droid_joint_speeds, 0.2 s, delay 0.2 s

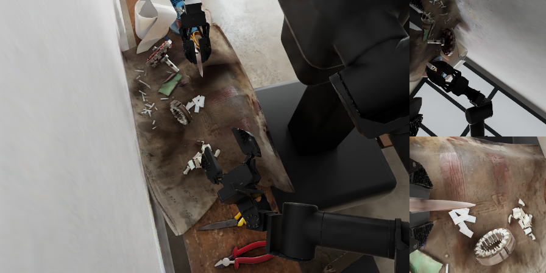R joints 50 -69 -8 -120 -11 4 45, 196 -253 111, 1 62 -79, 100 -8 -5, 16. L joints 30 52 -12 -114 54 4 -56, 228 93 232, 17 -99 -4, -81 -16 56, 82. Camera 357 449 1043, -10 -41 -91, -97 25 0

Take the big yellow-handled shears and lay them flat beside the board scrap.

[-0.86, 0.36, 0.88, 0.55, 0.39, -0.21, 0.10, 1.00, 0.00, 0.00, 0.00, 0.00, 0.00, 0.00, 0.00, 0.00]
